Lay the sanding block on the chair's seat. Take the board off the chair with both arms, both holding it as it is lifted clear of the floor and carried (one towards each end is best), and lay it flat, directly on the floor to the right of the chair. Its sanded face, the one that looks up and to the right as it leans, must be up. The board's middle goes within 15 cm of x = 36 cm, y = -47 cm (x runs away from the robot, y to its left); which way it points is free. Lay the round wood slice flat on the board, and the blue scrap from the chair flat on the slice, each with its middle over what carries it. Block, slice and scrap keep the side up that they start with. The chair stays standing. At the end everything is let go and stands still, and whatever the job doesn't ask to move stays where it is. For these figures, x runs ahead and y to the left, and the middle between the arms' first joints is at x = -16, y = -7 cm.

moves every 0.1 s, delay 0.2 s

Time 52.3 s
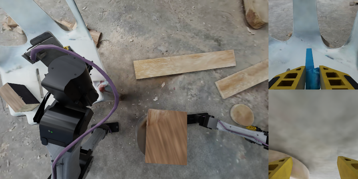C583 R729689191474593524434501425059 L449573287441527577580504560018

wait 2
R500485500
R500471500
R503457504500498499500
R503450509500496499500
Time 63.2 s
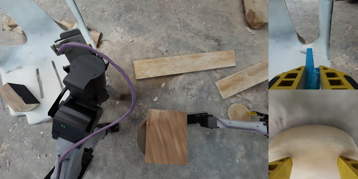C583 R734685216474596509475502403060 L464576292458529586590508542018

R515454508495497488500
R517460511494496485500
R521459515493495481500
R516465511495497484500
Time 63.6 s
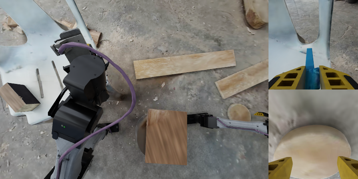C583 R739677216481598506478501403060 L464576292458529586590508542018

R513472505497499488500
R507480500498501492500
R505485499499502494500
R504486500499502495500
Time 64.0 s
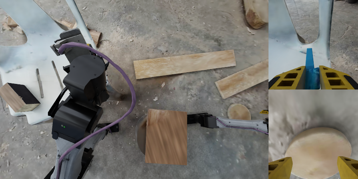C583 R743671219491600501482500402060 L464576292458529586590508542018

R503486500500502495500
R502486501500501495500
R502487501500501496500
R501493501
